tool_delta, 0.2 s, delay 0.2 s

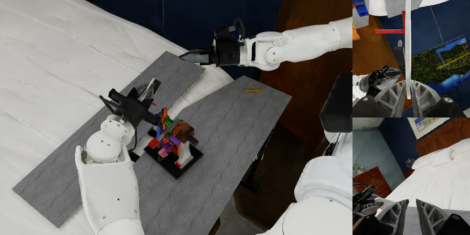R 25 585 696, -100 6 -5, -2 42 91, 18. L -75 594 592, 36 4 93, -86 -37 35, 4. Camera 1038, 0 78 63, 100 0 0

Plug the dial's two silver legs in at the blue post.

R502500499500500500499 L504496514531540489496
